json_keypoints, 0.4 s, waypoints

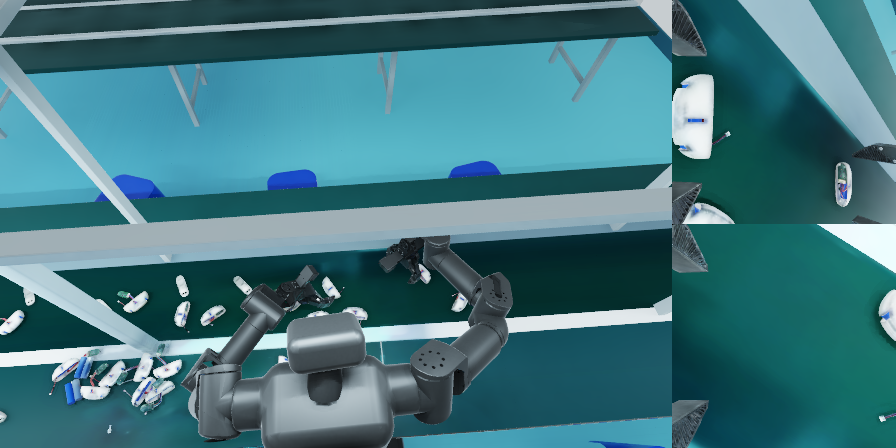R 485 -282 67, -4 8 -100, 84 54 0, 108. L 452 -10 58, 38 -66 -64, -86 -50 0, 108. Camera -124 -33 1388, 54 -2 -84, -6 -100 -2
{"right": {"points": [490.1, -290.6, 186.5, 431.2, -316.4, 66.6, 538.5, -246.7, 67.2]}, "left": {"points": [405.7, 69.7, 134.9, 396.3, -41.9, 57.8, 507.0, 22.5, 57.4]}}

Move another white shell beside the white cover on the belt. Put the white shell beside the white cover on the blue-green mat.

{"right": {"points": [492.2, -364.4, 172.7, 438.6, -399.1, 52.6, 545.9, -329.3, 52.8]}, "left": {"points": [405.7, 69.6, 135.0, 396.4, -42.0, 57.8, 506.9, 22.6, 57.4]}}
